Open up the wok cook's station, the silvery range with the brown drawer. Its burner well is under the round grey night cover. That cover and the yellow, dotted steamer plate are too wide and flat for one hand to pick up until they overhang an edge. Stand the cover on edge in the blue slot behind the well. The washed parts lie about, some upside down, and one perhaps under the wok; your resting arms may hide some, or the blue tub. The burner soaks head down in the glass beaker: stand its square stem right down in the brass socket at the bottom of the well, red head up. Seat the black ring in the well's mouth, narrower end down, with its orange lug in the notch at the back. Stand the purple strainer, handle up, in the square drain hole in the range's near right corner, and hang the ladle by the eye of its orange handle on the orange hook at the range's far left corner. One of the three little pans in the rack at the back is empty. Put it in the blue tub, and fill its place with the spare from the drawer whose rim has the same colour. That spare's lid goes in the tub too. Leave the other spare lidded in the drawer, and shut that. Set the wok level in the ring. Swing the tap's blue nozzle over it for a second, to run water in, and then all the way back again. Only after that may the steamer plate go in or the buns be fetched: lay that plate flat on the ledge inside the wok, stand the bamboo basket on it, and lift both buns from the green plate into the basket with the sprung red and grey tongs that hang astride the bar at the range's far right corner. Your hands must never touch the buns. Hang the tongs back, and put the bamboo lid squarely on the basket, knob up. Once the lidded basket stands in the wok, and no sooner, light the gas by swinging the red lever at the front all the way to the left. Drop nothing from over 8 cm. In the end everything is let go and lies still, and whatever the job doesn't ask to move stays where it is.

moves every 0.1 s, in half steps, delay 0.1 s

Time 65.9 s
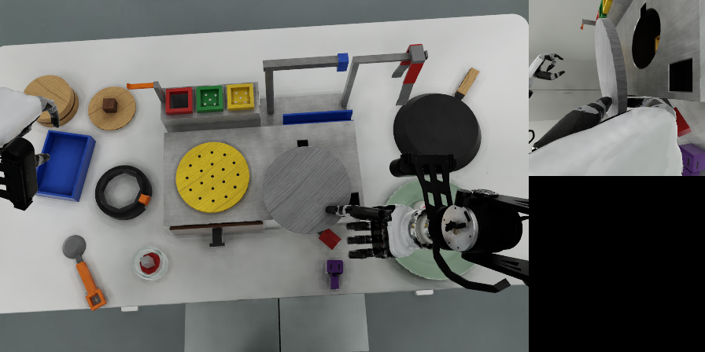C573 R520686295409530529533594507010e605611256 L417663314519598505521491597041e382606222

R511472579555462464495
R511476575555462462495
R509474573555462460495
R507474571553462460495e451454517
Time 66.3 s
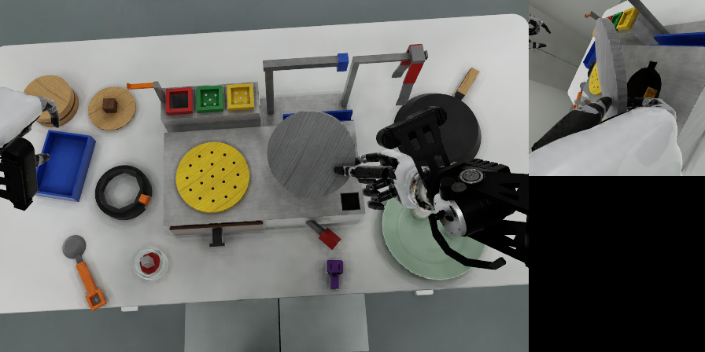C573 R524681311413545520548571551010e598602259 L417663314519598505521491597041e382606222

R505474571553462460495e449456516
R501470570553460460495
R503474566553458456495
R504478564551460453495
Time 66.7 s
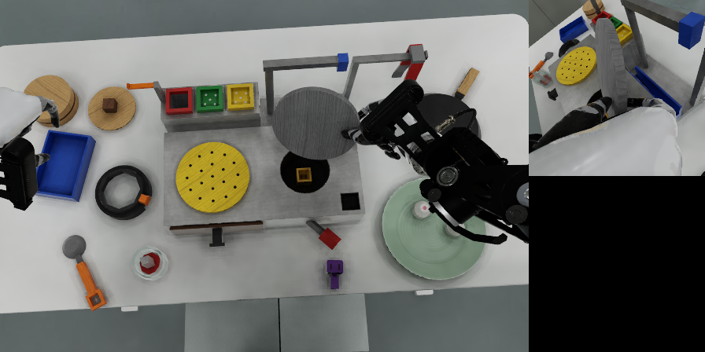C573 R527676327427565518543523587010e588595262 L417663314519598505521491597041e382606222

R502482556549462457495
R501488550545462459495
R500496534530474470495
R496498522519484481495
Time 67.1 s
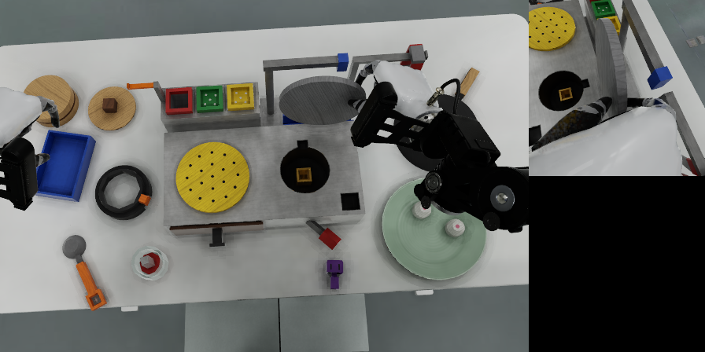C573 R528673338442577525521485597010e581593265 L417663314519598505521491597041e382606222

R497500508509492491495e500508504
Re508508501
R504504500
R502504500
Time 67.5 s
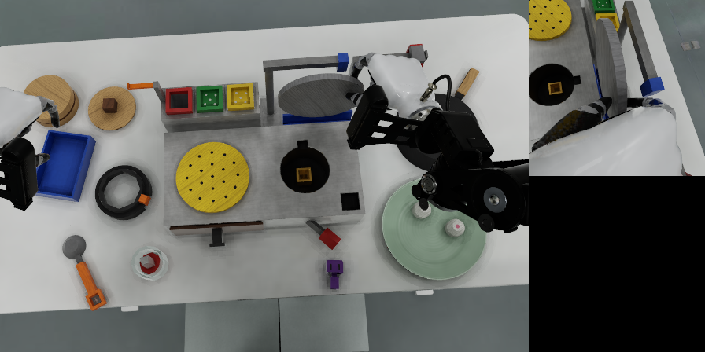C573 R528673339444579526518481597010e580593265 L417663314519598505521491597041e382606222

hold
hold
R500506500
R502512502500498500495
R500524502
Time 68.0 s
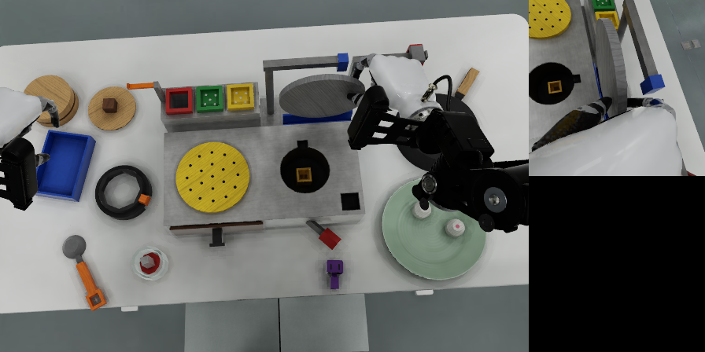C573 R528674339444579526517481597010e580595266 L417663314519598505521491597041e382606222

R500534502498498498495
R500544498
R500548498e513544515
R502550498e517548513
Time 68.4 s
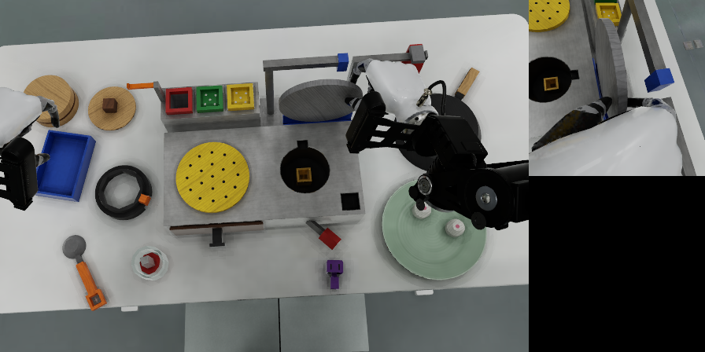C573 R527680339444579525515480597010e580599268 L417663314519598505521491597041e382606222

R510552499
R506542498
R496532496
R496520496
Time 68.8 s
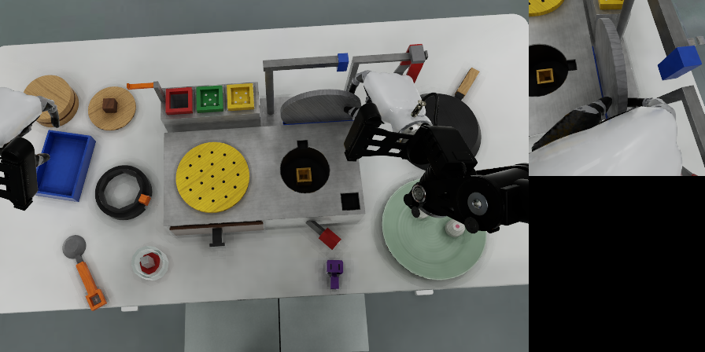C573 R529688340444579525517481597010e582606270 L417663314519598505521491597041e382606222

R498514498e518522499
R498506500500498500525e518518497
R512510499498502500525
R506504498498502500514
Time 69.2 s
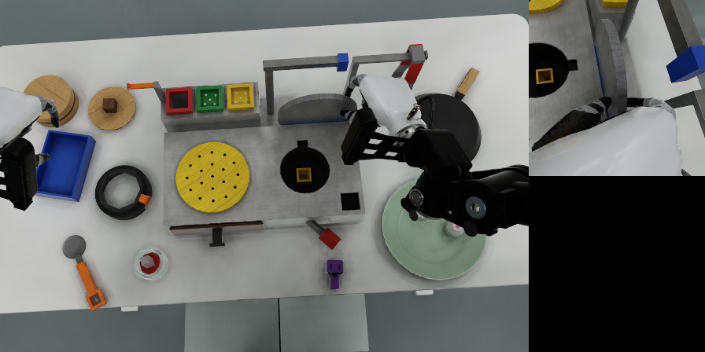C573 R528690339444579524515481597022e583609271 L417663314519598505521491597041e382606222

R502502498498502500505
hold
hold
hold
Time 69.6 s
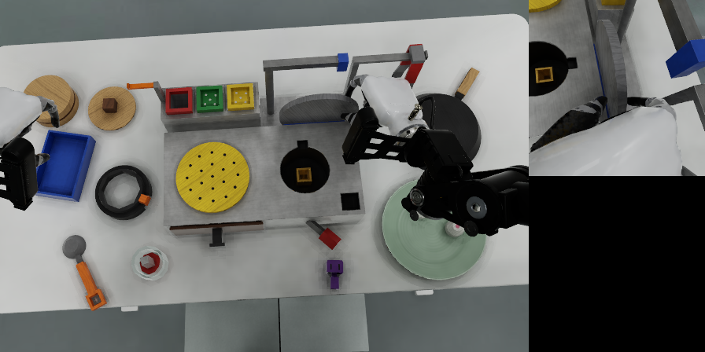C573 R528690339444579524516482597023e584609270 L417663314519598505521491597041e382606222

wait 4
R510496501 L511514485498510500500
R520490501 L522528467496522502500
R534482502 L536550444492536501500
R542476499e550496473 L547562429490546499500
R549478489502500500500e559496466 L550570419488552499492
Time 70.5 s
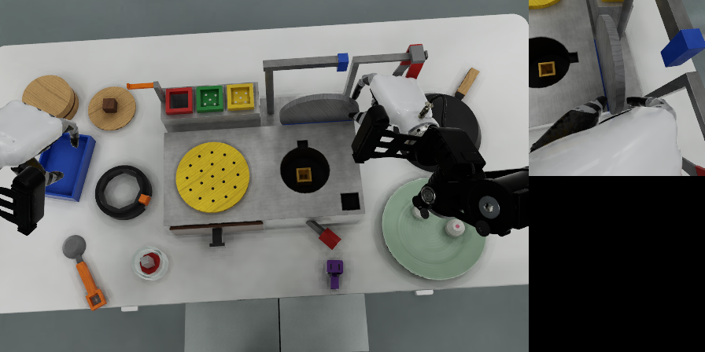C573 R532687339444580523515482597024e588607267 L425671305518598497545495589041e382607221

R560488478500502498500 L552572419488552501492
R571478465499494490500 L552570421488552501494
R579458459497488482500 L556568422488552499500
R593440460498488476500 L553566424488550499500
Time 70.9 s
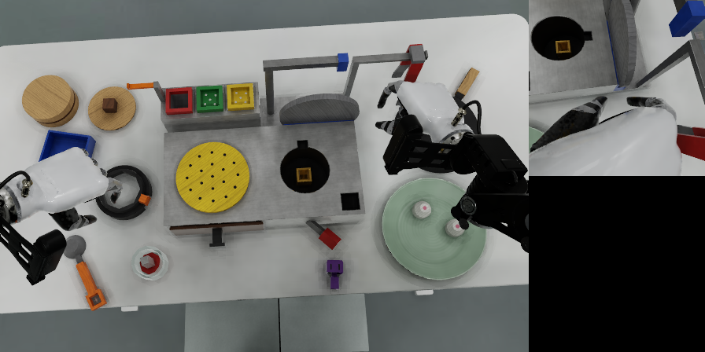C573 R546684331450585518509484598024e598602257 L435684289513598484575501566031e382609224

R595430459500484474500e567456398 L553564426488548501500
R599422459502482474500e568472384 L540548445492536499500
R611426458500484472500 L529532464494524498500
R603426461500484474500 L511516483496510500500
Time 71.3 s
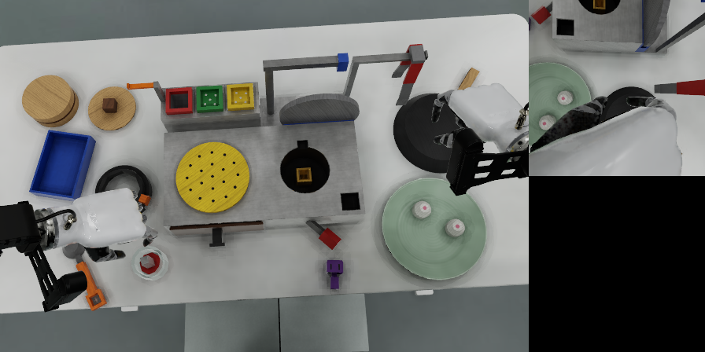C573 R567674320469595508490489599024e609595239 L443694277508597476590504543031e383612229

R593424464502486476500 L505506492
R568442477503490484500
R543456489505494492500
R522478496
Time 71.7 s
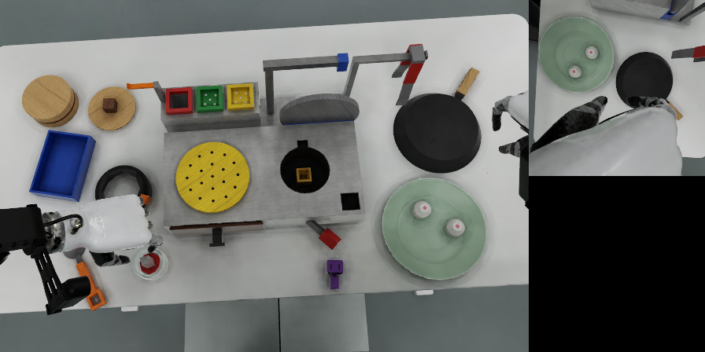C573 R580664314481598505480492598024e615596224 L444695277508596475591504542031e383613230

R506490500
hold
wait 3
L500510498
L500518496
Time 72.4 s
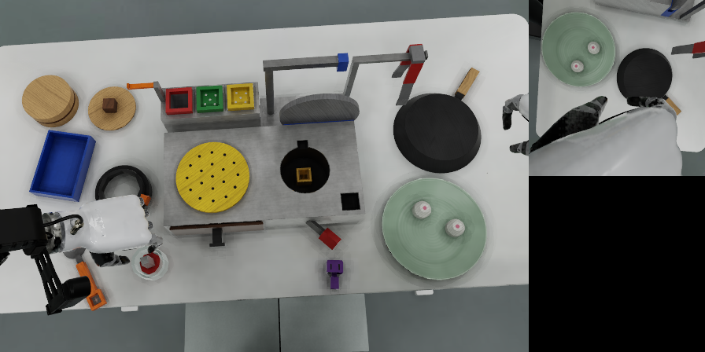C573 R582662313481598506480491598024e616597222 L444695276508596475590504542031e383613230

L502526494
L504530494
L502528494500502500500
L502526496
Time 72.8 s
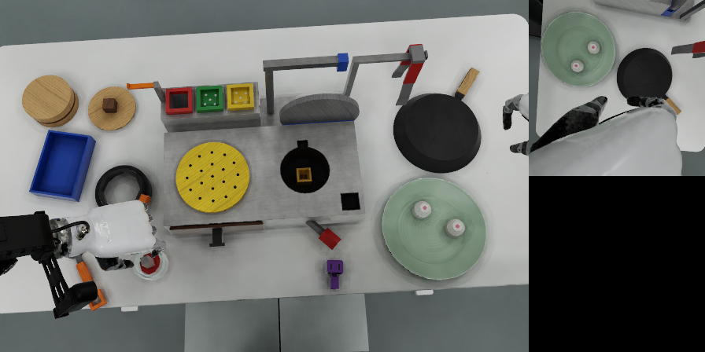C573 R582662313482598506480491598024e616597222 L444700275507597475591504542031e383615231

L500518498
L500510498
L500504500500500500472
L502502502500500500472
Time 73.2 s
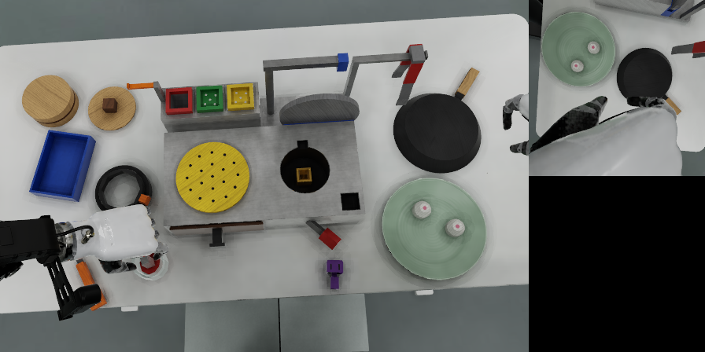C573 R582662313482598506480491598024e616597222 L444703275507596475591504542014e384616232

L500500502500500500490
L500500502500500500490
L500500502500500500490
L500492502
L500482500
L500466502
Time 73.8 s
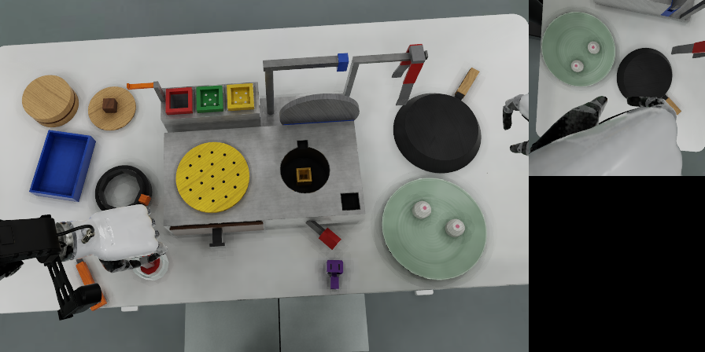C573 R582662313482598506480491598024e616597222 L444703275507596474591505542014e384616232

L500454502
L500452504e499470488
L500454504e499472488
L502464506
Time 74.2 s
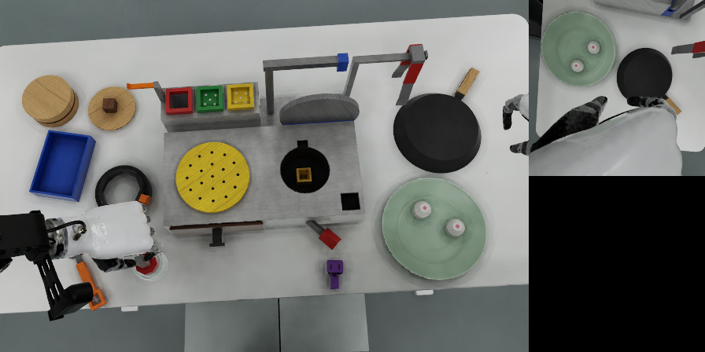C573 R582662313482598506480491598024e616597222 L444694274507596474591505542014e383612229

L502476504
L500488502
L500494502
L500496502
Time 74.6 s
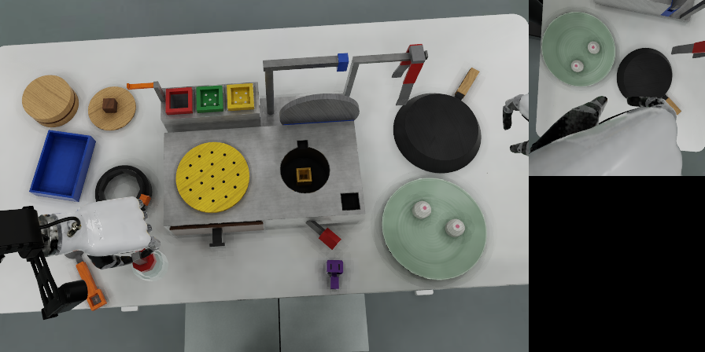C573 R582662313482598506480491598024e616597222 L444691275507596474591505542014e383610228

L500496502
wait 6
R476504494493502516500 L518490507499492486490
R451506491488502533500 L533482514496484472490
R423510485482500551508 L549474521491476457490
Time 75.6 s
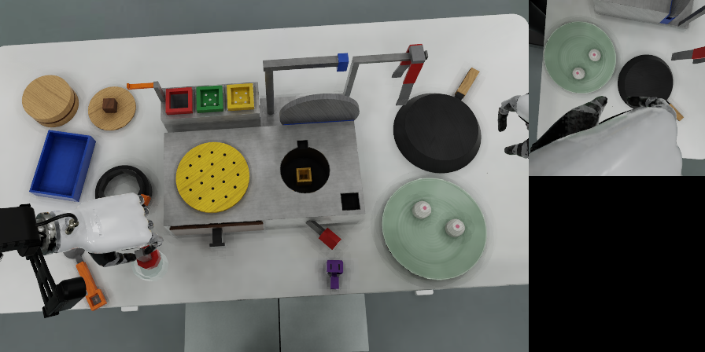C573 R577662312470595502482493598024e616597224 L448688277519595474588495547014e383611228

R407516479477502565508 L562468524488470445490
R399522477475504570511 L570466525486466439490
R396526475473502570509 L572468525484466437490
R392530470471500572512 L572468525484466437490
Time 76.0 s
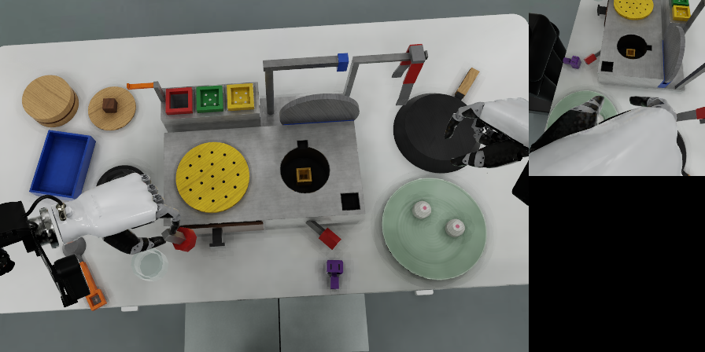C573 R556663309426567490486499599033e614598232 L462679284563574478565465568014e383617230

R390534470469502574510 L575470523484468439491
R394538469469502570512 L579468522484468437491
R396540467469500568509e489596573 L583466522485466435491
R398538467471498566509e490620559 L579470518484470439491
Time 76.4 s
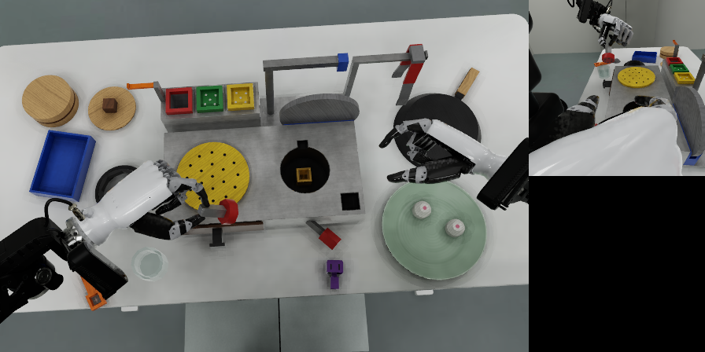C573 R533664305403517483484507598046e611610245 L477670291593535494524450583014e386630234

R408550464467502564507 L575472515484474441491e536618503
R406544465470502562506 L558480508489482457491e533602488
R410548466468502560500 L536494503490486471491
R430546469473500546500 L518498499495494486491
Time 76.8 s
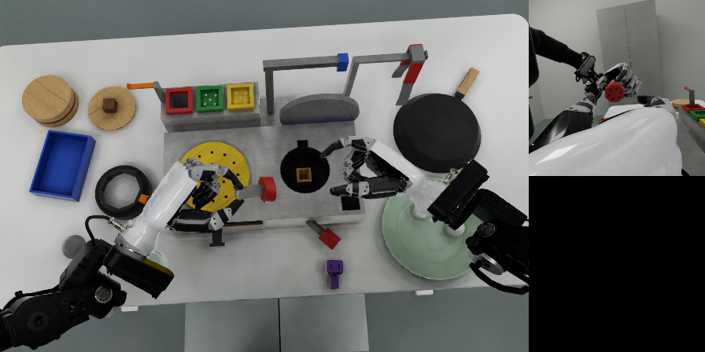C573 R514668301406470485480515597050e608637250 L488664294600505508495452588014e391646235

R446534472480500535500e464616469 L508502497
R473518486489502519500e479564479 Le501516482
R491516491492500505500 Le499516482
L500504498
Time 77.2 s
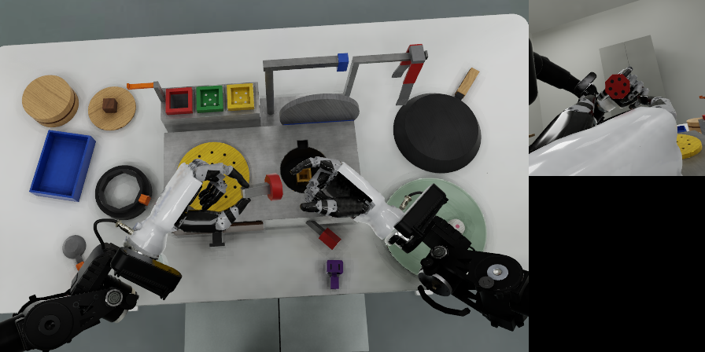C573 R508672298411455488477520595050e604654247 L489664294600503508494453588014e392650234

hold
hold
hold
hold
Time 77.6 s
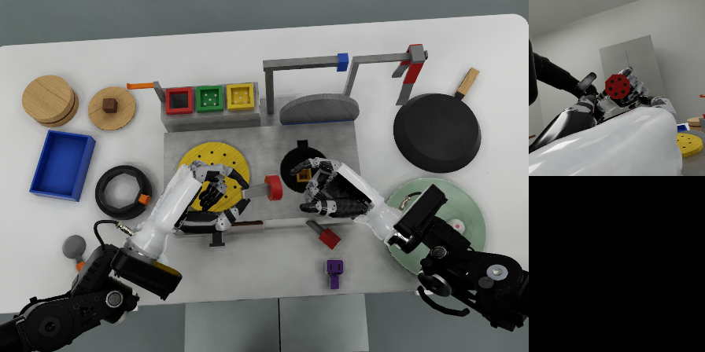C573 R508672298411455488477521595050e603654247 L489664294600503508494453588014e392650233

hold
hold
hold
R492494499
R484490499502500502500
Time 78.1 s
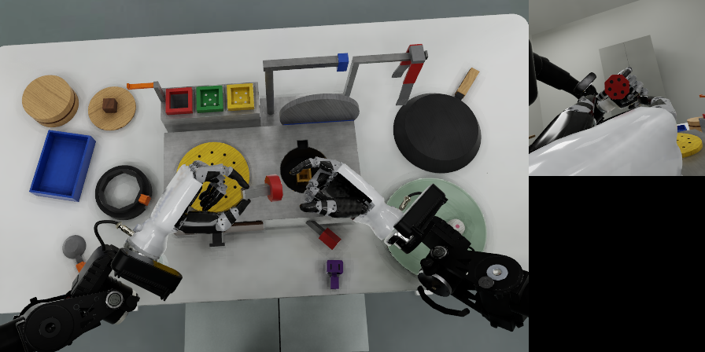C573 R508672298411455489477521595051e603655247 L489664294600503508494453588014e392651233

R472482498e491524491
R464478497502498504500e487530487
R468490492
R472490492
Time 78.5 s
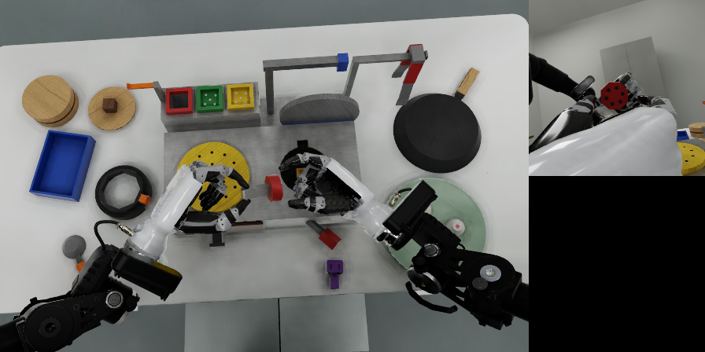C573 R502669298412454488477519595051e602657246 L489664294600503508494453588014e392651233

R480490495
R486490497e493522481
R492494499502500500460e495522480
R497508492498498500460
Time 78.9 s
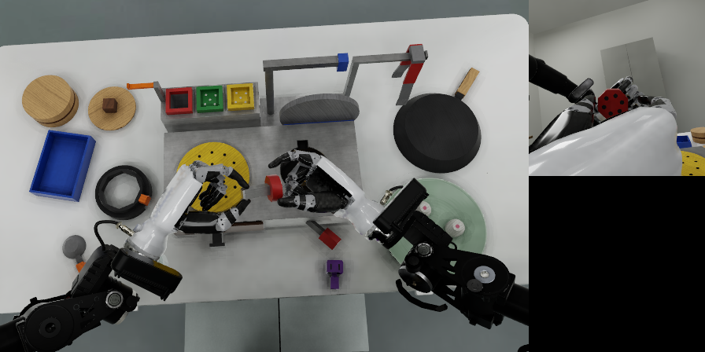C573 R499667298412454487476518595035e600660245 L489665294600503508494454588014e392651233

R498504496498500500469
R498502498498500500470
R498502498500500500470
R498502498500500500470
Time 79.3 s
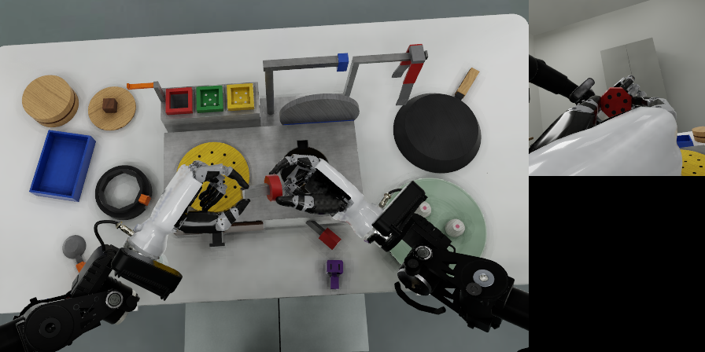C573 R499667298412454487476518595035e600661244 L489665294600503508494454588014e392651233

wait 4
L500500500500500500524
L500500500500500500524
L500500500500500500515
L498504504498498502505
L498504504
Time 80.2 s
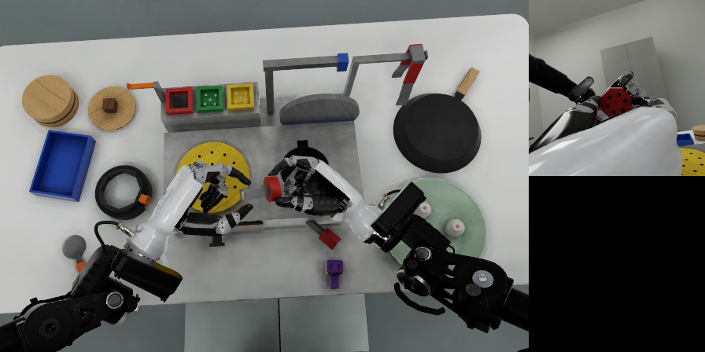C573 R499667297412454487476519595035e600661244 L489664294600502508494454588027e392651233

hold
hold
L488502501
L478502500
L458502501500498504500
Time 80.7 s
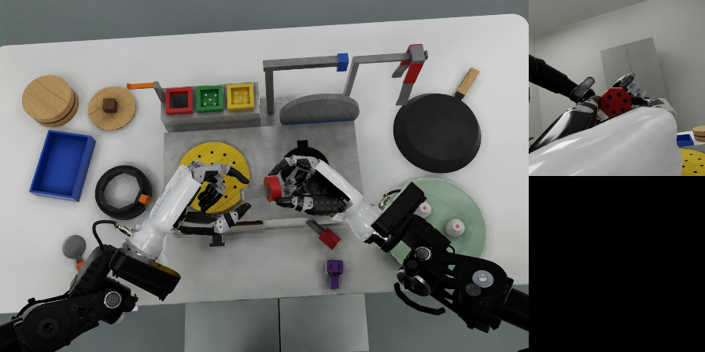C573 R499667297412454487476519595035e600661243 L488664294600503508494454588028e391650232

Re497514484 L444502500497498508500e473484454
R504502506505492484490e511494493 L421500513494496528500e455444449
R506510506510486469490 L402504523491492545500
R517500519525482452490 L385496532492492562500
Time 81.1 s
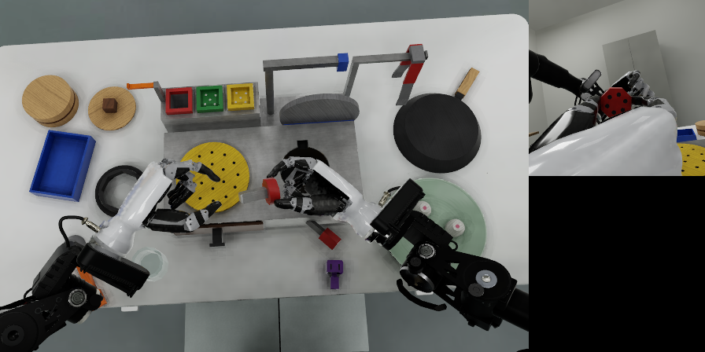C573 R499668297410460483474519595035e601660243 L476665295598516509499456590028e386642225

R519500521534478440490 L379492538491492570500
R522500526543478437490 L375486543493490572500
R522498526548478437490 L375484543493490572500
R522500534550478439490 L373484545491490574500
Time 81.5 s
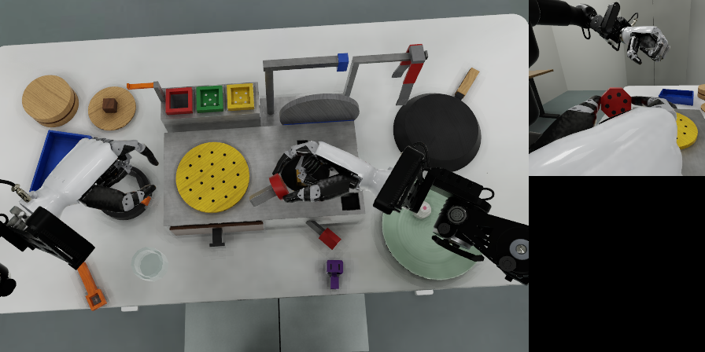C573 R502671300408512462462508592035e605643251 L449665303574566509515470594028e380618219

R521500538552480441490 L372482547491490574500
R517504543554480444490 L384478548493492570500
R515508547556478444490 L393480545494494564500
R511522545554476446490 L428484533497496544500
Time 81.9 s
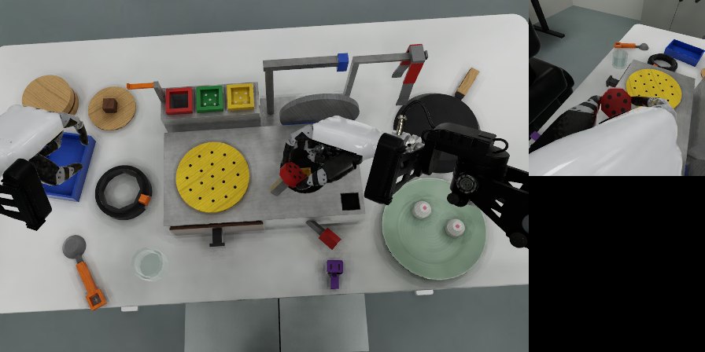C573 R506675307431562462448494585035e603632258 L423664311530595505521488597028e380612219

R507534539552476447490 L456488523498496528500
R510556531546474447490 L483494511499500514500
R512568525542472447490 L500496506
R509552517531480460490
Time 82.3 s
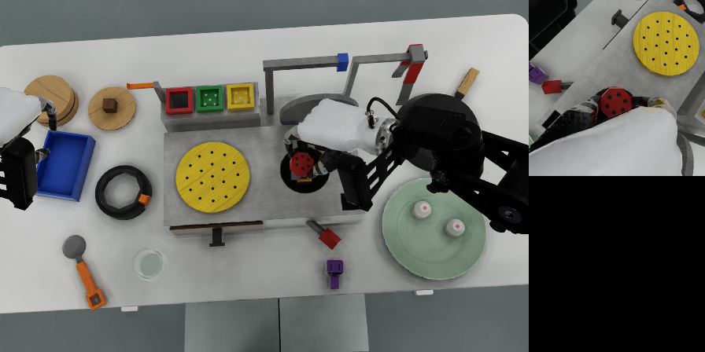C573 R510688312469593478429493570035e598626264 L417663314518598505521491597028e381612222

R501528510520488475490
R501512508509496489490
R498500506
R499494508
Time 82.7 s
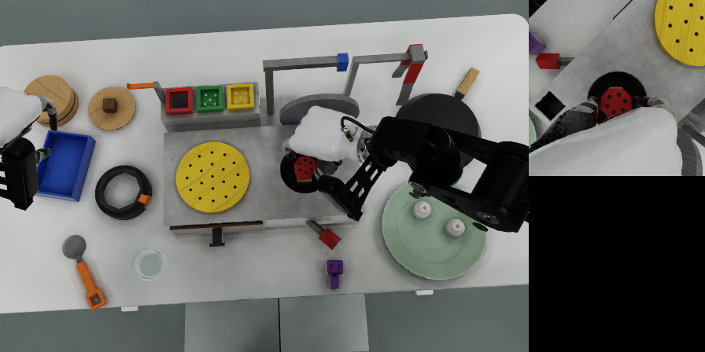C573 R510692312480597483425496566035e594625266 L417663314518598505521491597028e381612223

R499494508
R499494508
R499496508
R500498506
hold
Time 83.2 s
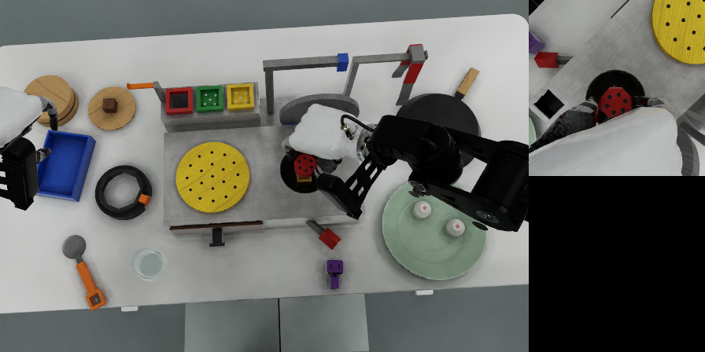C573 R510692313480597484425495566035e594625266 L417663314518598505521491597028e381612223

hold
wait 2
R500502500502500502490
R502506502
R502510502
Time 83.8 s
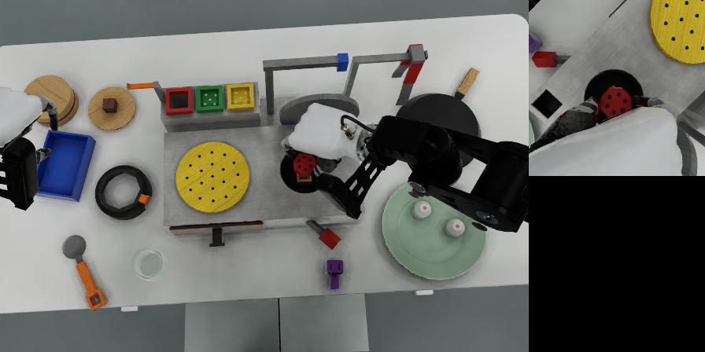C573 R510692313479597485425494566035e594626266 L417663314518598505521491597028e381612223

R504512502500500502490
R500512498
R500510498
R500506500
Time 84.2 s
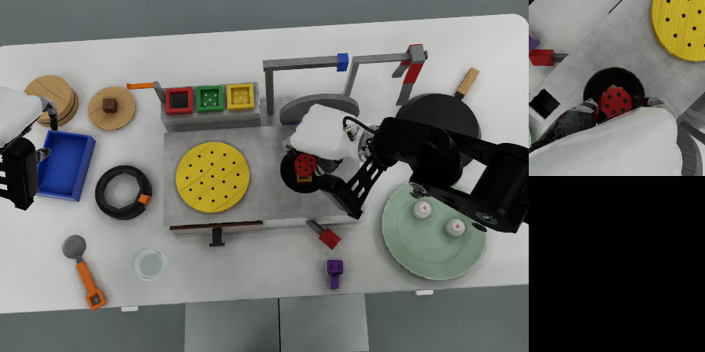C573 R510694314478597485425493566035e594627266 L417663314518598505521491597028e381612223

R500504502
R498504500
R496504498
R498504496
